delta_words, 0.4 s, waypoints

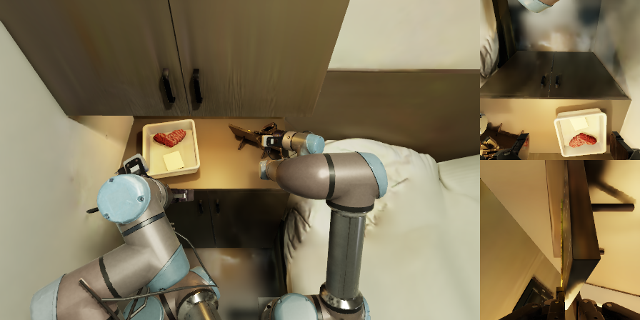R 90 965 809, -68 47 56, -38 43 -82, 12. L -181 665 347, -2 88 48, -100 -1 -4, 88. Camera 1088, 1 82 57, 100 -2 0

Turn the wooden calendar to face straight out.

R left 1 up 7 away 2 cw 5 close 12
